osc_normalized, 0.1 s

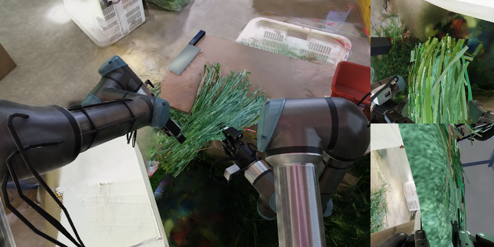R 583 -6 22, 81 58 0, 9 -13 99, 34. L 524 133 60, -24 -54 -81, 63 54 -55, 87. Camera 10 -2 853, 58 12 -81, 7 -99 -9

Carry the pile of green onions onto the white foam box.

[0.000, 0.000, 0.000, 0.000, 0.000, 0.000, 1.00, 0.012, 0.016, -0.020, -0.094, 0.141, -0.029, -1.00]
